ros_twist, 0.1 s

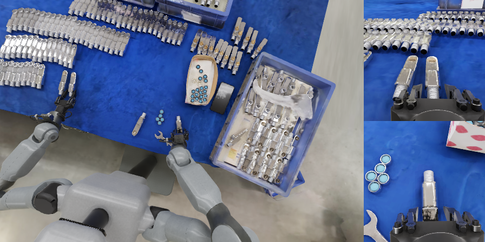R 385 -201 20, 38 12 -92, 35 -94 3, 51. L 438 469 19, 85 16 -50, 18 -98 0, 46. Camera 398 -209 1053, 4 1 -100, 26 -97 0

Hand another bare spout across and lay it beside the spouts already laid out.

right_twist: {linear: {x: 0.007, y: -0.001, z: -0.003}, angular: {x: -0.03, y: -0.03, z: -0.03}}
right_gripper: {position: 0.009}
left_twist: {linear: {x: 0.000, y: 0.000, z: 0.000}, angular: {x: 0.00, y: 0.00, z: 0.00}}
left_gripper: {position: 0.046}
